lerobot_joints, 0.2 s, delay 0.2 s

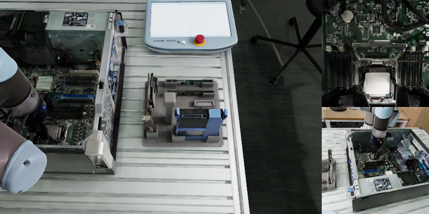R joints 58 -97 144 -138 -90 59, 337 -51 37, 1 0 -100, 100 0 1, 44. Camera 60 -361 734, 46 2 -89, 2 -100 -1
{"j1.pos": 58.5, "j2.pos": -97.0, "j3.pos": 144.1, "j4.pos": -138.0, "j5.pos": -90.2, "j6.pos": 58.8, "grip.pos": 50}

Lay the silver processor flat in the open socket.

{"j1.pos": 58.6, "j2.pos": -96.7, "j3.pos": 143.9, "j4.pos": -137.6, "j5.pos": -90.3, "j6.pos": 58.9, "grip.pos": 68}
